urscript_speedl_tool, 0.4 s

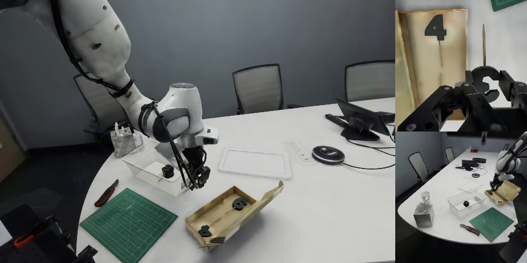R -46 479 550, 1 100 1, -59 0 81, 39. Camera 631, -4 46 89, 100 9 0

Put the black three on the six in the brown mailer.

speedl(in_tool([-0.197, -0.119, 0.115, 0.01, 0.00, 0.19]), a=5)
rq_move(254)
